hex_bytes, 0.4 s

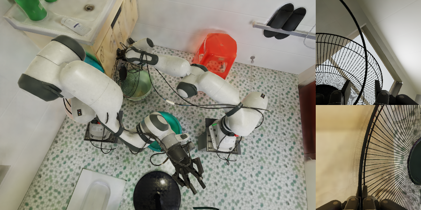R -303 1021 810, -76 64 14, 60 77 -24, 5. L 164 666 -72, 50 -15 -85, 68 -54 50, 40. Camera 1514, 1 93 37, 100 -2 0

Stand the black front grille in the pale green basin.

8057F580A7EE7FB7FFB228008008008008008008C5
